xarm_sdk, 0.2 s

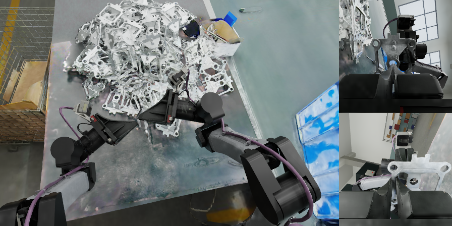R 393 3 224, 38 92 11, 25 1 -97, 7. L 395 43 184, 46 -88 9, -24 -3 97, 0. Camera 124 -4 763, 43 -11 -90, -25 -97 0
right.set_servo_cartesian([392.6, 3.4, 224.1, -83.6, -13.2, -23.8])
right.set_gripper_position(72)
left.set_servo_cartesian([394.7, 43.0, 183.7, 84.9, -13.3, 28.6])
left.set_gripper_position(0)

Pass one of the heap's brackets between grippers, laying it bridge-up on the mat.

right.set_servo_cartesian([391.4, 6.6, 224.3, -83.7, -13.2, -23.2])
right.set_gripper_position(0)
left.set_servo_cartesian([395.9, 48.7, 187.2, 84.4, -14.1, 24.3])
